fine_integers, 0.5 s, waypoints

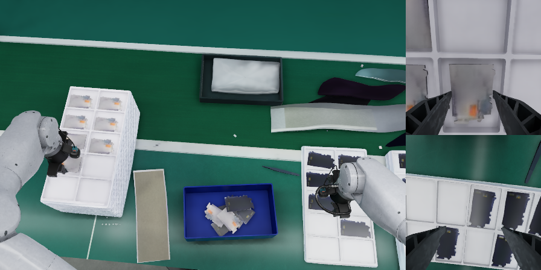R 320 -400 140, -1 0 -100, 100 5 -1, 67. L 411 445 179, -2 2 -100, -100 5 2, 50. Camera 74 -14 1277, 37 2 -93, 3 -100 -1
32034,-40023,14044,-21645,-22725,71,6739,41150,44535,17933,-21584,22804,422,5044

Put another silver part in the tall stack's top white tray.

32084,-39344,14296,-21321,-23114,7,6839,41265,44458,17906,-21509,22829,405,6330
